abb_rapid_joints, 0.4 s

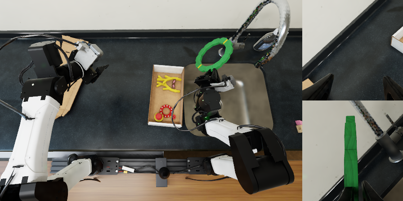R joints 14 91 21 68 32 41, 394 -249 168, 95 -32 -3, -27 -72 -64, 11. L joints 6 79 69 -32 34 49, 390 194 250, 66 -49 -57, -73 -62 -31, 61. Camera 90 1 780, 26 1 -96, 0 -100 -1
T_ROB_R: MoveAbsJ [13.6,90.9,21.5,67.6,32.0,41.2], vmax, fine, tool0;
T_ROB_R: g_MoveTo 11.3;
T_ROB_L: MoveAbsJ [5.8,79.4,68.9,-31.9,33.6,49.2], vmax, fine, tool0;
T_ROB_L: g_MoveTo 61.0;

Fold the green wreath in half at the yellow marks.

T_ROB_R: MoveAbsJ [11.9,87.7,23.1,64.2,17.1,20.6], vmax, fine, tool0;
T_ROB_R: g_MoveTo 0.0;
T_ROB_L: MoveAbsJ [6.5,80.1,67.0,-25.3,45.7,65.6], vmax, fine, tool0;
T_ROB_L: g_MoveTo 60.6;
